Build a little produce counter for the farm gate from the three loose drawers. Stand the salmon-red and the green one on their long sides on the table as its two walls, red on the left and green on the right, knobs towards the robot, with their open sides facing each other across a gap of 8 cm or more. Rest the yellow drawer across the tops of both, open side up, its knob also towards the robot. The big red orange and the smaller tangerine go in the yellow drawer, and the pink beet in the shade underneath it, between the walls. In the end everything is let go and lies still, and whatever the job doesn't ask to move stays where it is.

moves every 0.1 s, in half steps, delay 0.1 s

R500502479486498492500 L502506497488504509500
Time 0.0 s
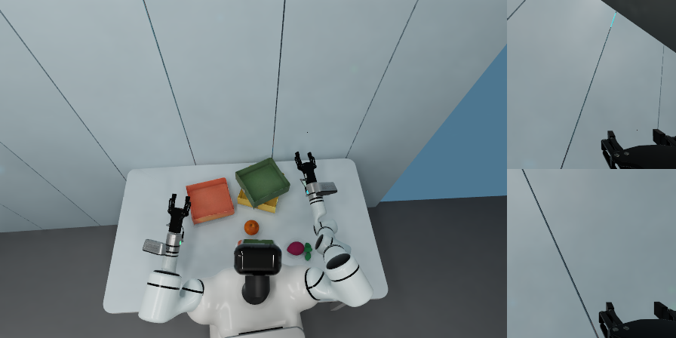C559 R552779438480481596586543526062e562754322 L426772383517457589589467467062e430761293

R502504457474494485500 L505512491474508520500
R511502434464498479500e518560318 L510518487467506525500
R514494420459500479500e578532328 L502516485464502523500e489494336
R517486412459500476500e661488360 L500514479461502519500e476480354
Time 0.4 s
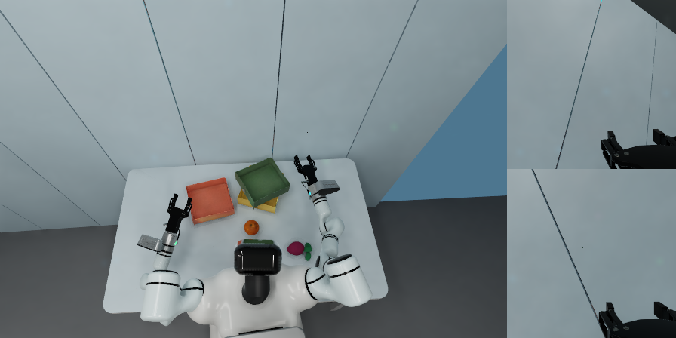C559 R551782433472497596588540526062e565759308 L428775383529473592590475464062e434763281

R520482414461502475500e740420427 L501516475462506522500e466472388
R531494430474504478500e697410472 L488516481479502516500
R541506434473500475500e685362532 L489518487480502518500
R539504442469496475500 L504518489472508521500
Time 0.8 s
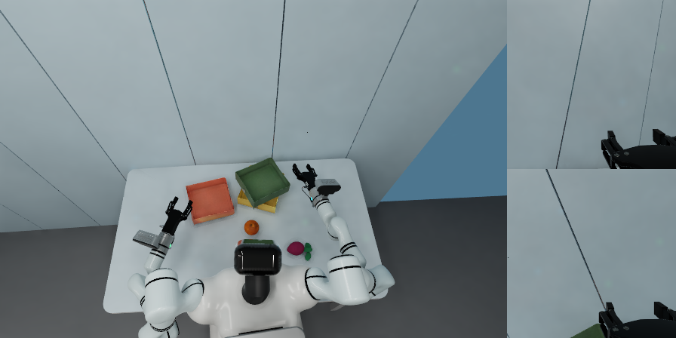C559 R549781420471523593591537519062e593750296 L429776380534496594591478466062e428759261

R534486453471494471500 L500518484469510526500e425456449
R523486453471492474500 L497522482468510527500e411446457
R515488451469492477500 L493522480468510527500
R513490450469492477500 L495522481469510528500
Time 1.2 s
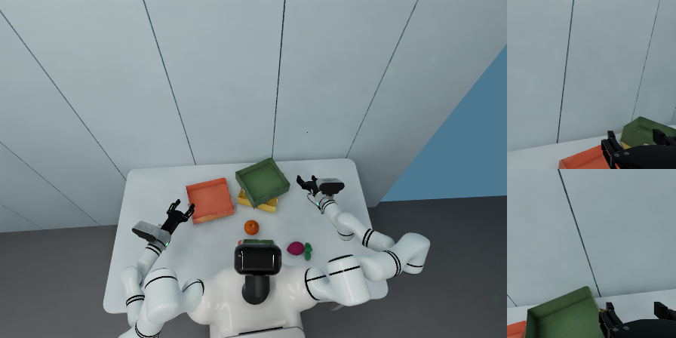C559 R553783407473549583595526516062e613721309 L430780378539521589592483464062e415751254

R511488449471492478500 L498522480469512528500
R511490449470492480500 L498520480470514531500
R511488449468490479500 L495516481470516531500
R509484449470490480500 L495514481473516530500
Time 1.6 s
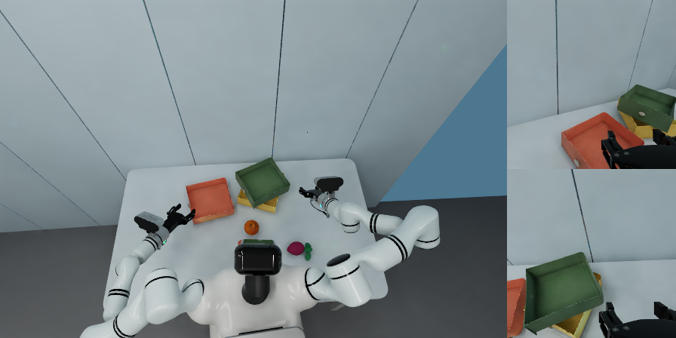C559 R556785394477572566597516516062e613696319 L431784373540548578591489460062e397736255

R505482452472490481500 L494512483473516530500
R503484448471490483500 L498514480471516529500
R499482458475492488500e475450506 L497512482469516528500
R498482468480494491500e487478502 L498512483470516527500
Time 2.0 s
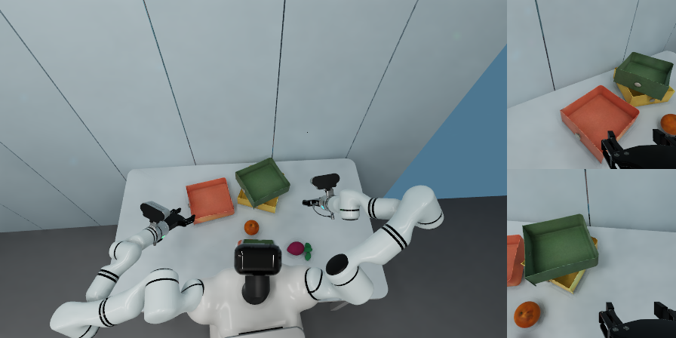C559 R558784382484587546597507521062e606678324 L430787369536570562589495454062e384722267

R509498466480498491500 L499508486474514524500
R508500470483498490500 L500506488477512519500
R503496479486498492500 L500504493482510515500
R502496489493500496500e502508504 L499500497490506508500
